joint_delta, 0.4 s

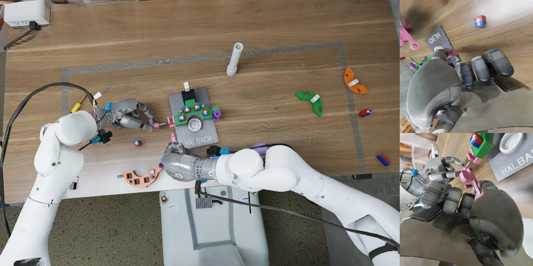R joints -27 -37 -49 -120 -100 53 9, 425 93 110, 71 14 -69, 12 -99 -9, 6, tips -49 -153 230, -49 -164 229, -27 -142 136, -6 -143 132, 16 -145 128. L joints 30 50 32 -96 3 27 -53, 515 163 84, -49 -56 -67, 75 13 -65, 12, tips -44 158 223, -44 179 224, -21 153 128, -1 156 123, 20 157 118. Camera 347 29 888, 16 -2 -99, -11 -99 0

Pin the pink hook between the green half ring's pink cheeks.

R511511497516499506499494t500500500i500500500 L491495503512499492492488i500500500
